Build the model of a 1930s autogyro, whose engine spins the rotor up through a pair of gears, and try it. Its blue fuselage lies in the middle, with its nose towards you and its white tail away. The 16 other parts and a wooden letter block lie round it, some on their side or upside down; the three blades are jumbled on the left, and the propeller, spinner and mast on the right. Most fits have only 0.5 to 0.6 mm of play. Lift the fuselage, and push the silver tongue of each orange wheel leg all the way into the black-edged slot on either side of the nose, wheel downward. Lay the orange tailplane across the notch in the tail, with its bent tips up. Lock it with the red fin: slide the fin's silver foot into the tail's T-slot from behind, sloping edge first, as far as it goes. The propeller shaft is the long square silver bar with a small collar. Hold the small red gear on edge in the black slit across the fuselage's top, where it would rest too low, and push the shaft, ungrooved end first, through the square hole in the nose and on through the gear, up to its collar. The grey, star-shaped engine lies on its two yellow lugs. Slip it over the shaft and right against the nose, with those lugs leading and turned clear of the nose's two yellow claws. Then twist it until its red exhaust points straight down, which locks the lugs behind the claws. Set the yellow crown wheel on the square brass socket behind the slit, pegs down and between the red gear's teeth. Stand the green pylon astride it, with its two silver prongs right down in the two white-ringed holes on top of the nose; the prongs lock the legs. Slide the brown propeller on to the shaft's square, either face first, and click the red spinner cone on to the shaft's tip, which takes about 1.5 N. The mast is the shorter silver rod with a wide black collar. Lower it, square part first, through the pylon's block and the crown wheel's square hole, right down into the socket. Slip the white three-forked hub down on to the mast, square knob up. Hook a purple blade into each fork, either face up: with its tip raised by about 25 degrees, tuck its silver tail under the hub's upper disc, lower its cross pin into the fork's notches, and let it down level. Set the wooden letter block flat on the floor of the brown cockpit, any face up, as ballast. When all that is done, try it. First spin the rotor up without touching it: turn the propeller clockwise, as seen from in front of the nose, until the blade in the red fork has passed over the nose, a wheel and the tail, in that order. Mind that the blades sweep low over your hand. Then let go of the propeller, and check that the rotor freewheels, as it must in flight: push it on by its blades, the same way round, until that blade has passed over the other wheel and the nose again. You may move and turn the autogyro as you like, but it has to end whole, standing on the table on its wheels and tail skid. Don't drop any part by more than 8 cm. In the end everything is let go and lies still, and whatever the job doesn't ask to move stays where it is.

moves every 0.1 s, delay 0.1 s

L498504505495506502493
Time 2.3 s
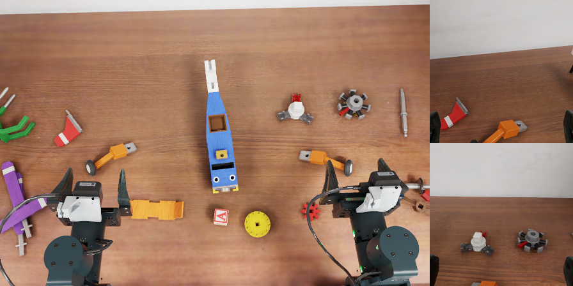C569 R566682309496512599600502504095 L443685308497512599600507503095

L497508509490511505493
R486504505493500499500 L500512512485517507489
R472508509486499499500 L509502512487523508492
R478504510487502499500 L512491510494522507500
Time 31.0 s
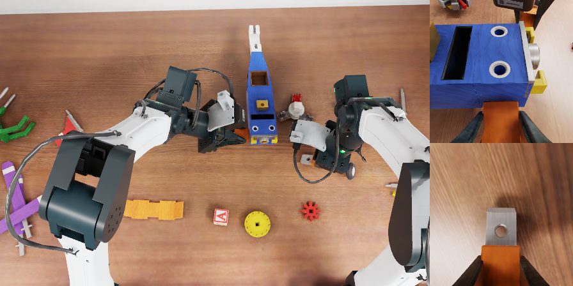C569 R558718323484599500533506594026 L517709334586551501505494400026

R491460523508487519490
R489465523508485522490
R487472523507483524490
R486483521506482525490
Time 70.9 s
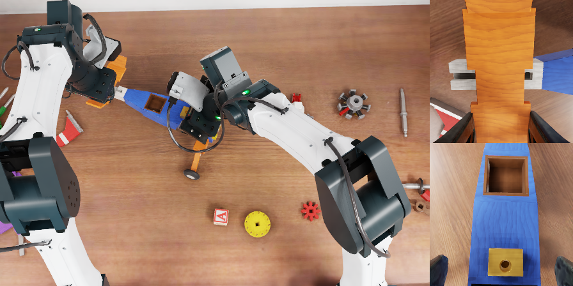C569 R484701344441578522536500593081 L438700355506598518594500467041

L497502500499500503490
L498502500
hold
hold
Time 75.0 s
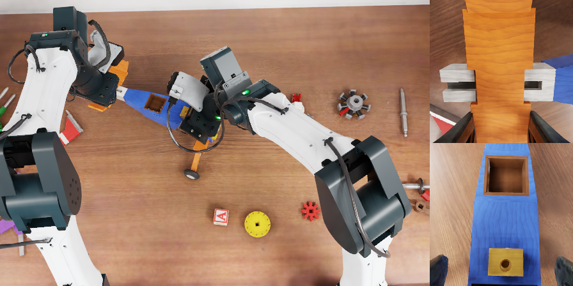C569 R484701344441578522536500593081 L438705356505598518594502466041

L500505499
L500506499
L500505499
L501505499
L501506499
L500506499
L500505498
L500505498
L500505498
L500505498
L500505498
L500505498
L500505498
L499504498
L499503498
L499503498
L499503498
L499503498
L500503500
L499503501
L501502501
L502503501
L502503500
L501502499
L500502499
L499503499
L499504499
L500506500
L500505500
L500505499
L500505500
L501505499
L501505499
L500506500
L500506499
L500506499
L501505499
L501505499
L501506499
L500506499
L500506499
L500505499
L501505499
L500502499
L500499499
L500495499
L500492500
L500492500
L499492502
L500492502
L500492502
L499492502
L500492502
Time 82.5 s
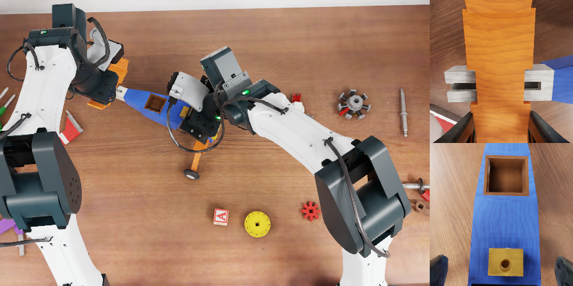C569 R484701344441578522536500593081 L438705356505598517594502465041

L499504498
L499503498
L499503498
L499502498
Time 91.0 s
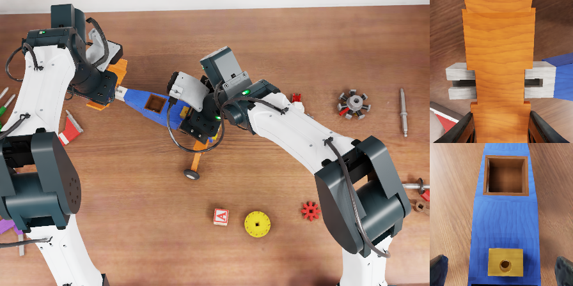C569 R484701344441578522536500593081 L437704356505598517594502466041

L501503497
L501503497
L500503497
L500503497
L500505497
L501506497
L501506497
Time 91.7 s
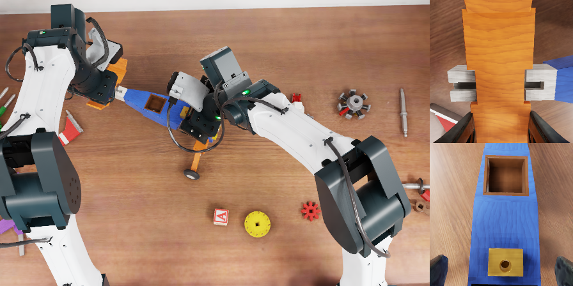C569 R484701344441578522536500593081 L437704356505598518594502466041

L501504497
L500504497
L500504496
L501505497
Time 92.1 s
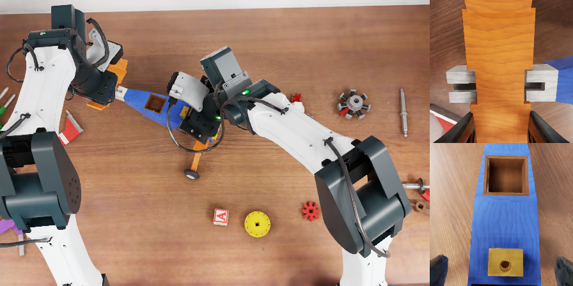C569 R484701344441578522536500593081 L437705356505598518594502466041

L501506497
L500505498
L500505498
L500505498
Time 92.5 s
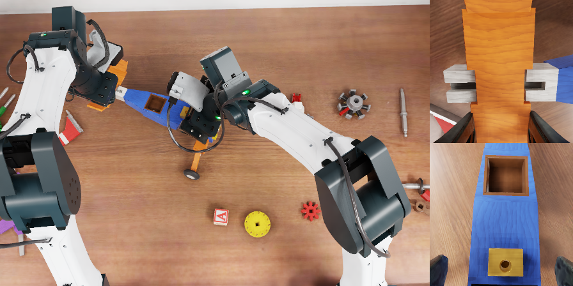C569 R484701344441578522536500593081 L437705356505598518594502466041

L500505498
L500505498
L500505498
L501505498
L501505498
L500504498
L500504498
L500504498
L501504498
L501504498
L500504498
L500504498
L501504498
L501503497498499501490
L501502497
L501502496
L501502496
L501502496
L500502497
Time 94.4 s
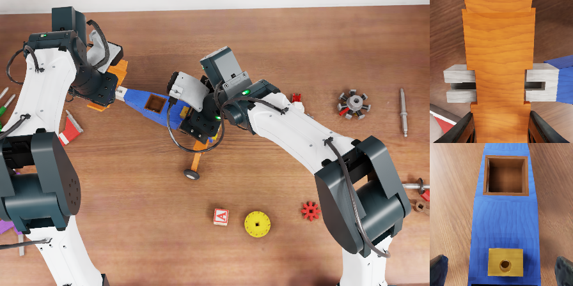C569 R484701344441578522536500593081 L437705356504598518594502466041

L499502497
L499502498
L499502499
L500502500
L501501501
L501501500
L501501500
L500503500
L500504500
L500505498
L500504498
L500505498
L500505498
L500505498
L500505498
L501504498
L501504498
L501504499
L500504498
L500504499
L501504499
L501504499
L501504499
L501504499
L501501498
L501498498
L501495499
L501491500
L501491501
L500491503
L500492504
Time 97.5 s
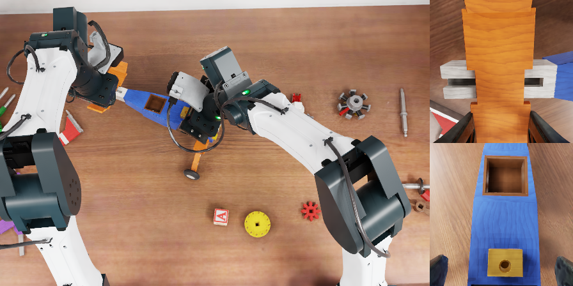C569 R484701344441578522536500593081 L437705355504599516594502467041

L500492505
L500492505
L500492505
L500492506
L500492506
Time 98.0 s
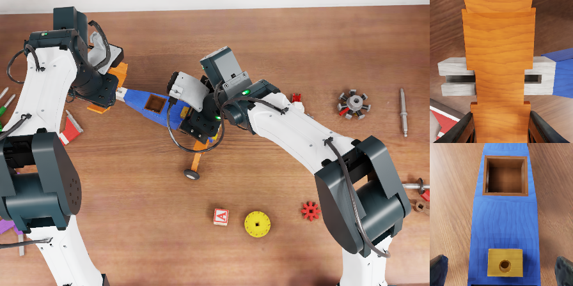C569 R484701344441578522536500593081 L438705354504599515594502467041

L499493506503500500490
L499493505
L500495503
L500497502
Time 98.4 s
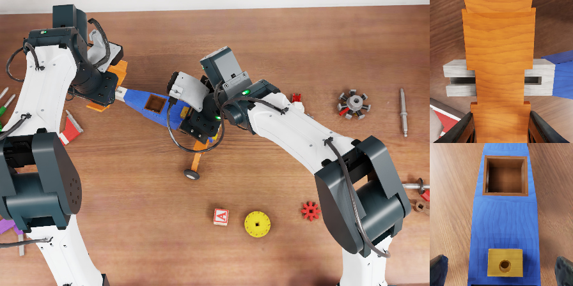C569 R484701344441578522536500593081 L437704355503599516594502467041

L500498501
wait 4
L500502499
L500505499
L500505498
L500505498
L501505496
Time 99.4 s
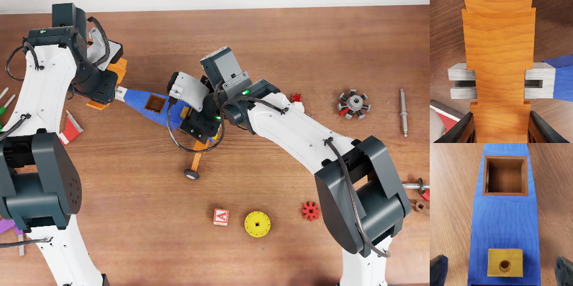C569 R484701344441578522536500593081 L437704356503598517594503467041

L501505496
L501505496
L500505496
L501504496
L500502498
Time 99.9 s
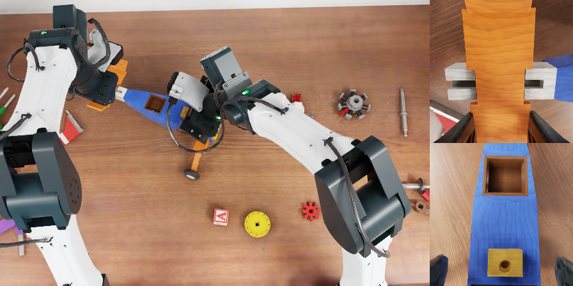C569 R484701344441578522536500593081 L437705355503599516594502467041

L500499499
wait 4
L500500500
L501501500
hold
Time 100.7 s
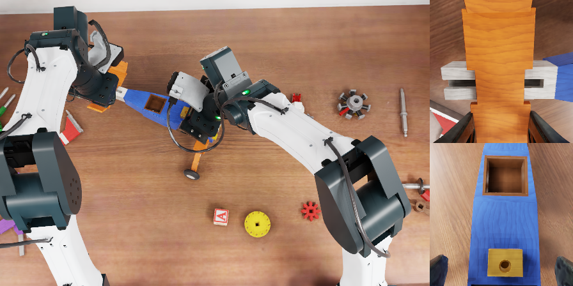C569 R484701344441578522536500593081 L437705355503599516594502467041

hold
L500503500
L500504500
L500504499
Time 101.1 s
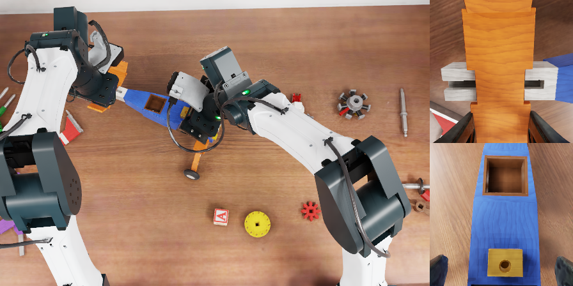C569 R484701344441578522536500593081 L438706355504598517594502467041

L500502499
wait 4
L500503500
L500506500
L500508500
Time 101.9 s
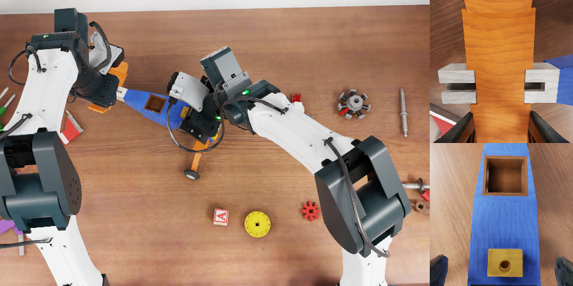C569 R484701344441578522536500593081 L438706355504598517594502467041

L500509499
L500508499
L500505500
L500503500
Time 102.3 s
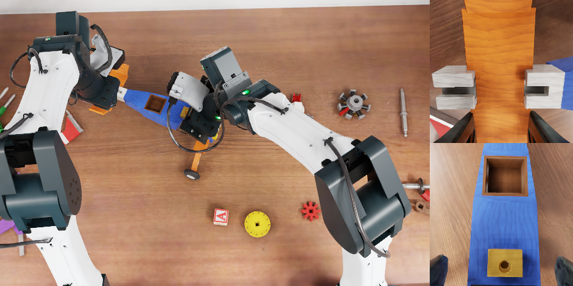C569 R484701344441578522536500593081 L438708355504598517594502467041

L500503500
L500502500
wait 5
L500503500
L500505499
L500505499
L500505499
L500504499
L500504499
L500504499
L500504499
L500503499
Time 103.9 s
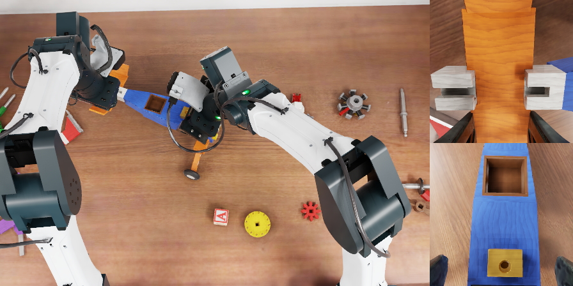C569 R484701344441578522536500593081 L438709355504598517594502467041

L500503499
L500503499
L500503499
L500503499
L500503499
L500503499
L500503499
L500503499
L500503499
L500503499499500500524
L500503499499500500524
L500502499499500500520
L500497502
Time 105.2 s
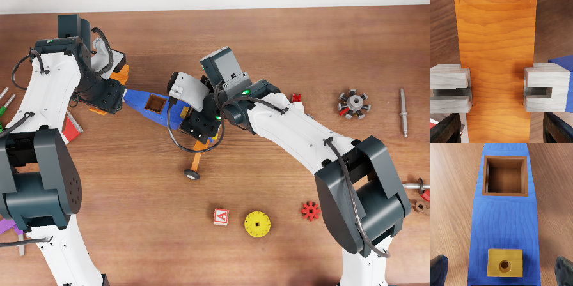C569 R484701344441578522536500593081 L438711354504599515594501467063

L500493503
L499493503
L499487503
L499480502
R500496498499503500500 L498469502504500500500
R501493497499505499500 L498461502505500500500
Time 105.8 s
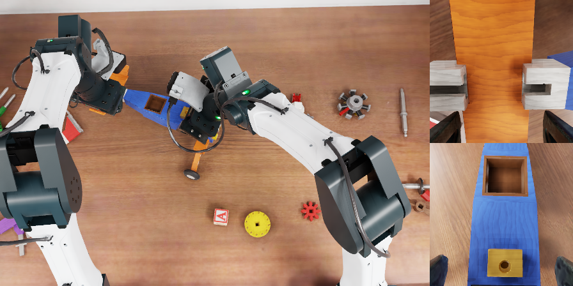C569 R484701344441578522536500593081 L438710353504599513594501467064

R501489496498508499500 L495452501505495499500
R502485496498510499500 L493443502507490498500
R501479494499511500496 L490443504508483497500
R500473494500512501500 L487449503507478495500
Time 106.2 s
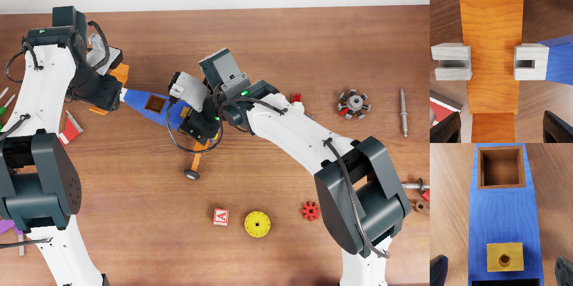C569 R485702343445580523543503590080 L437700351505599512596499472064

R501472493500514500495 L486457501505474494500
R503475493499516500500 L487463500504473493500
R503478493498516499495 L488465499503472493500
R504479493498517499500 L488466499503472493500
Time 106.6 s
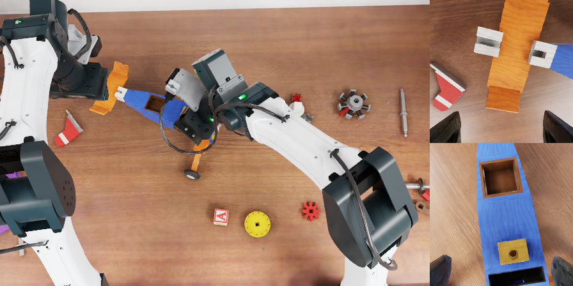C569 R485696341449581528554504584075 L433693350507599511600493497064

R504478493498519499495 L488468499503472493500
R503474494499521500500 L487471499503472493500
R504470494499524500494 L488473498502472493495
R504468495499527501495 L488474497502472493495
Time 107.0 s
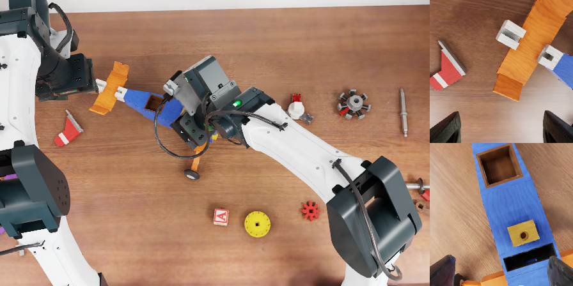C569 R486695336458585531567507574068 L429688349510599512596487524062

R503467497499529501493 L488476497502472493500
R503468497500530501495 L488478497502472493500
R503471497500530501493 L488478496502472493500
R504474497500531501495 L488478496501472493500
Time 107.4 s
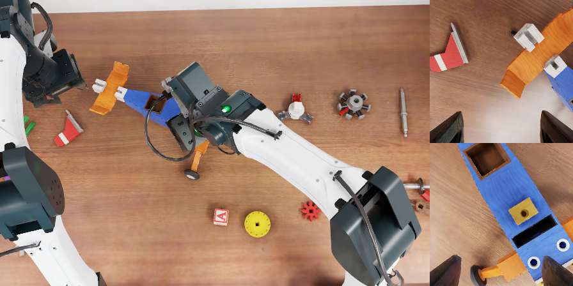C569 R486691333470589535584507554060 L426687347513598512585482549059

R505477498500531501493 L488479495501472493500
R504482498500531501495 L488480496502472493500
R504489497500531500495 L488483496501472493500
R503496497499531499500 L489484493500472493500
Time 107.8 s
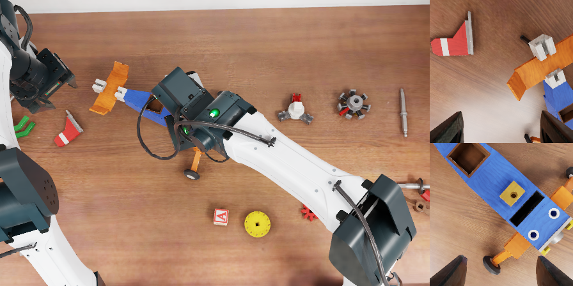C569 R487686330480590538594507532053 L422686346517598512570480568059

R504504496498531499500 L489487492499472493495
R504507497498531499500 L490489491499472493495
R504508496498530499500 L490492490498473492500
R502508496499530499500 L489494491499473493500
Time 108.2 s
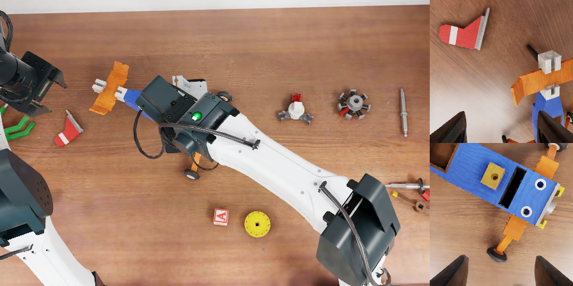C569 R489688326494593536600505505051 L419686344520597513548479585055

R502512495499530498500 L489496492499473493500
R502515495499530498500 L490497492498472493500
R502524502500525499500 L490498492498472492500
R503531508501519499500 L490499492498472492500
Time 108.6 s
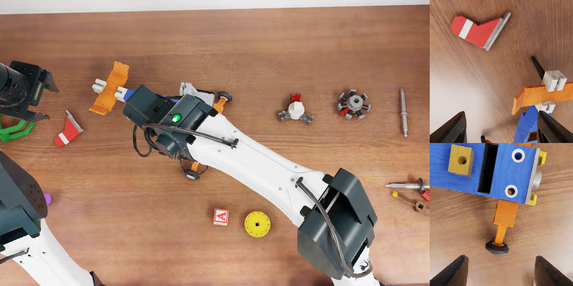C569 R490693323506595531597501478051 L415689342523596514523480595055

R503523508502512499500 L490501491498473492500
R505516505502507497500 L490502491498473493500
R506509503502504497500 L490503492498473492500
R505506504503503497500 L490504492497473492500
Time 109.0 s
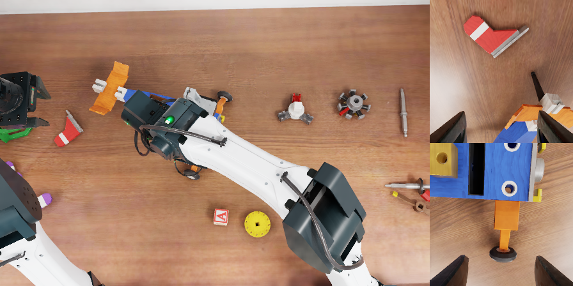C569 R489698324508595529594502467051 L412695340527595516492485599055

R506506504502502497500 L490506492497473492500
R506505504502502497500 L490507492497473492500
R505505503502501497500 L491510492496473492500
R503504502 L490510492496473491500
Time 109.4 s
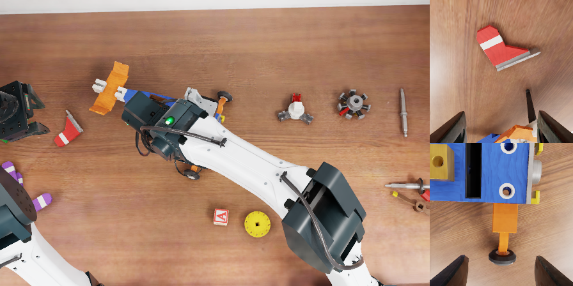C569 R490699324509595530594502466051 L409701339530594519469491595055

R502503501 L491513492496473491500
L492515493496475492500
L495513493497480493500
L498511497498486495500
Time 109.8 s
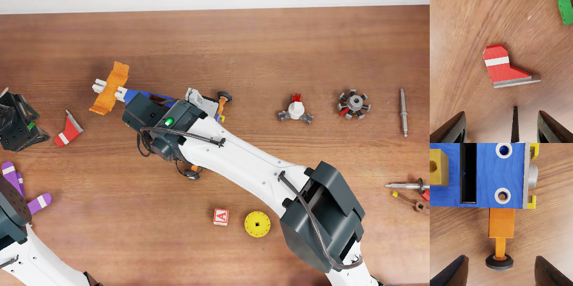C569 R490699325511594532594500465051 L405707337531592522446498584055

L501509499498491496500
L502509500499494497500
L502510499499495497500
L503512498498496497500
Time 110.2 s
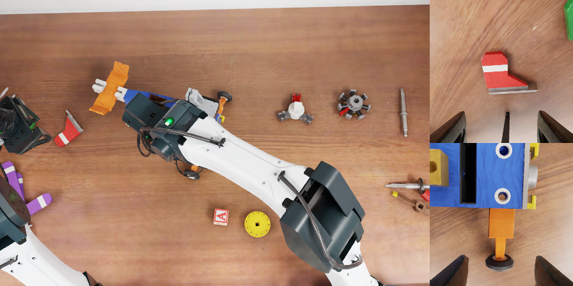C569 R490699325511594532594500465051 L405710337531592525439500579055

L504512499498497497500
L504513499498497498500
L504513498498497498500
L503510497498497498500
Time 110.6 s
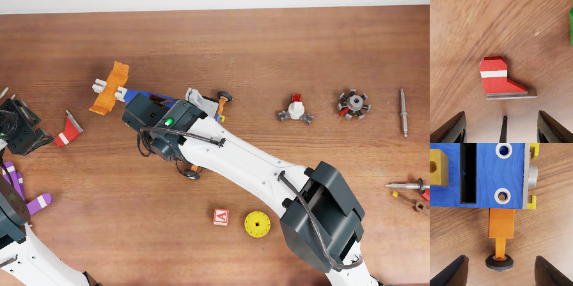C569 R490699325511594532594500465051 L405712338531591526437500578055

L503508498498498498500
L502506498498499498500
L502505498
L502504498
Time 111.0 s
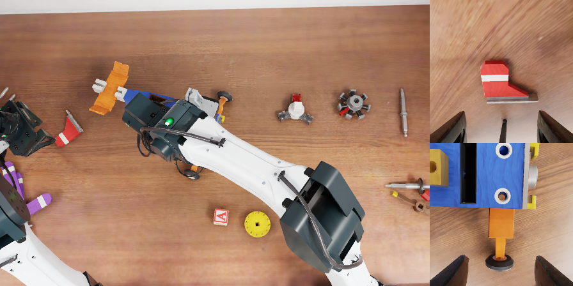C569 R490699325511594532594500465051 L405714337532591525436501577055

L502503498
L502503499
L502503499
L502502499
hold
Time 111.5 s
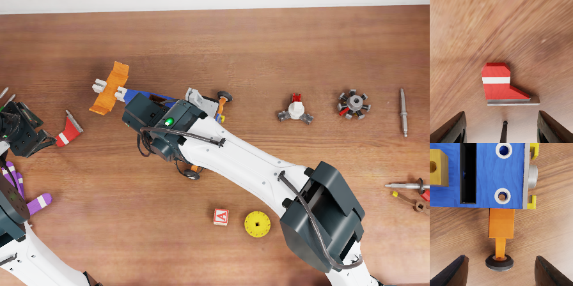C569 R490699325511594532594500465051 L405714337532591525436502577055

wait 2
L503509501
L506518502
L506516502
L507516501
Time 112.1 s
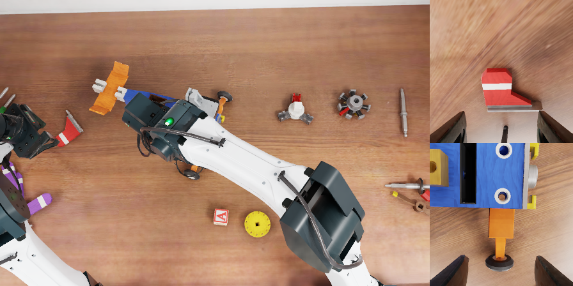C569 R490699325511594532594500465051 L406718337533591525436502576055

L505514503
L505515504
L505511502
L504509503
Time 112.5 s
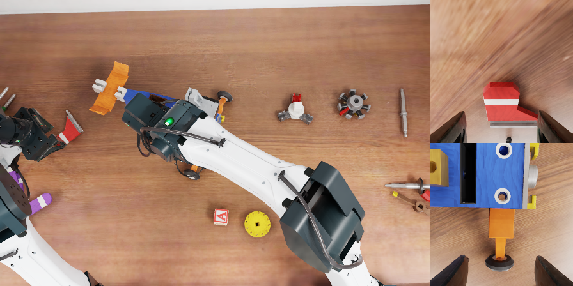C569 R490699325511594532594500465051 L408723338533591524436503576055

L503507504
L502508504
L503509502
L503509503
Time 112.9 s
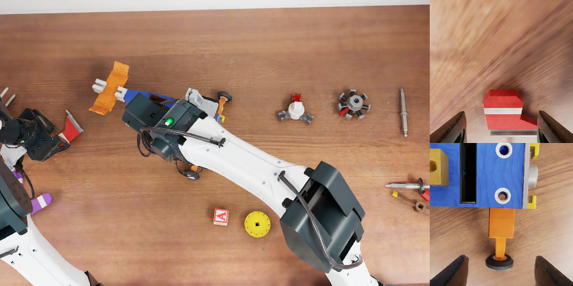C569 R490699325511594531594500465051 L409725338533591524436503576055

L503509503
L502506503
L501504502
L500501502
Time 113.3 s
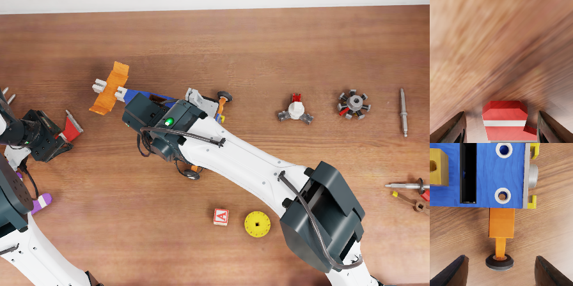C569 R490699325511594531594500465051 L410728339533591524435503576055

L500501502
L500501502
L500501502
hold
L500501501500501500460
L500501500500501500460
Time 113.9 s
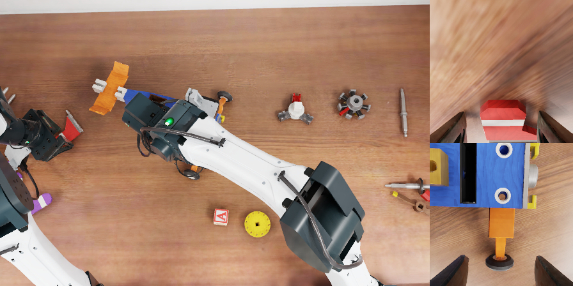C569 R490699325511594531594500465051 L410728339533591525436503576044

L500501499499500500467
L500501499499500500472
L499501499500500500472
L499501500500500500472
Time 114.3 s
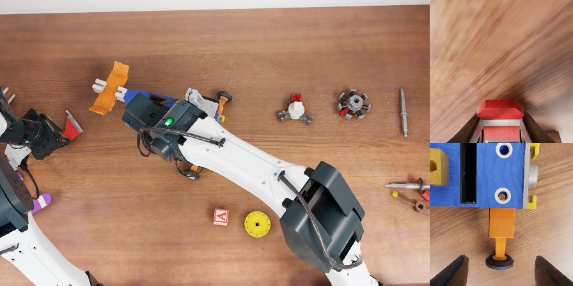C569 R490699325511594531594500465051 L410728340533591525436502576029

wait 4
R501509504 L500494500
R502518508499501501500 L500487500
R505525509 L499479501501501501490
R508528510 L498473503503502502490
R507525508 L496464510507506508490
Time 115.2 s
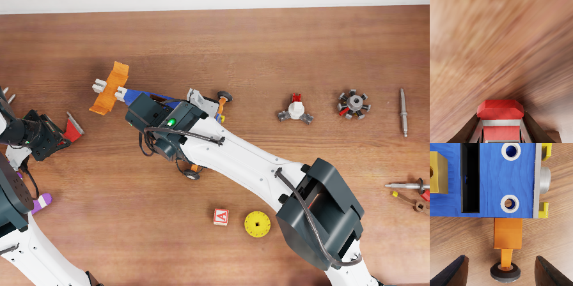C569 R490705327509594532593503464051 L412727338535591521436507576029

R506520506 L494454515512511513490
R504517505 L492446520516515517490
R504516505 L491441522519517519490
R504512503 L491444521519518519490
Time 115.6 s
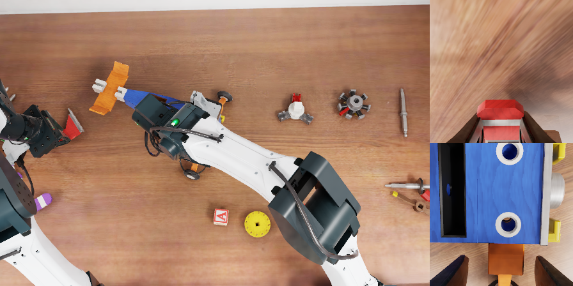C569 R491710329510594532593503464051 L412722339530593523443499582029

R504508502 L492447519518519520490
R503504501 L492450519518519520490
R503503502 L492449520519520521490
R503503502 L492449520519520521490
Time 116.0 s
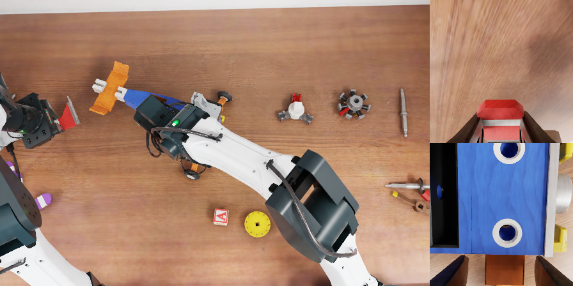C569 R491712329510595531593502464051 L411713343522593529460482590029

R503503502 L493450518518520521490
R502503501500500499460 L493452518518520521490
R501502500500500500460 L494453517518520521490
R501501500500500500471 L495455515518520521490
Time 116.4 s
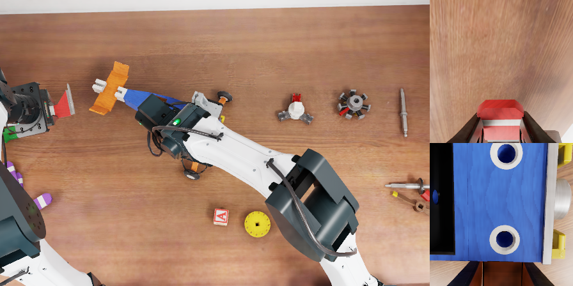C569 R492712330511595531593501464025 L409705349512591540484462591029

R500501500500500500476 L497457513517521521490
R500501500500500500476 L498461510516521521490
R500501500500500500476 L499464509515521520490
L500466508515520520490
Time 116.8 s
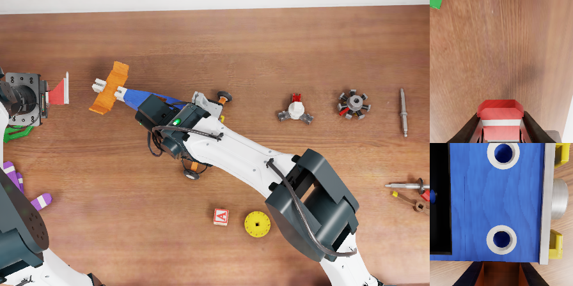C569 R492712330511595531593501464025 L408698353506586551509449586029

L500466508515520520490
L501467508515520521490
L501467509516521521490
L502469508515521520490
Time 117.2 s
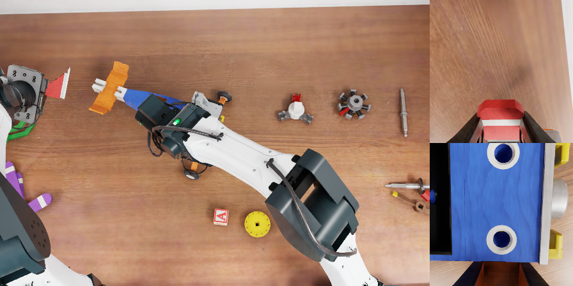C569 R492712330511595531593501464025 L407695357502581559530443577029

L502470507515521520490
L503470508516521520490
L504470508516521520490
L504471507516521519490
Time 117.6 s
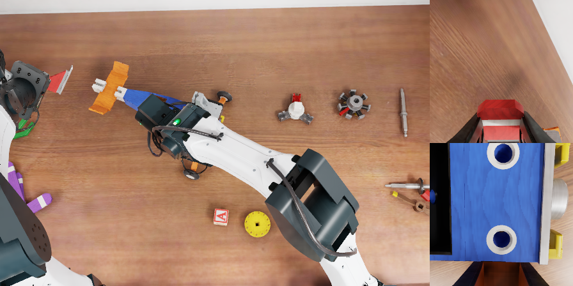C569 R492712330511595531593501464025 L407693361500572569556443560029

L504472506516522519490
L504473506516522519490
L504475506516522520490
L502478506516521520490
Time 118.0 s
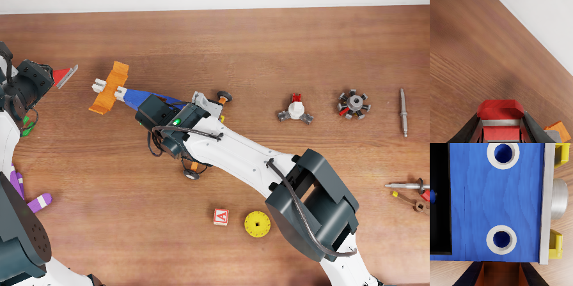C569 R492712330511595531593501464025 L408691365503564576573446542029

L502482506515521519490
L502487506514521519490
L502493506513521519490
L503500505512521518490
